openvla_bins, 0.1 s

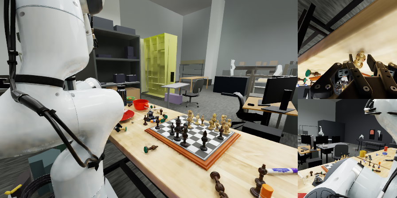R -178 174 730, 66 74 16, 4 -25 97, 38. Camera 370, 0 -97 -25

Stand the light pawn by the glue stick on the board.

128 128 128 128 128 128 99
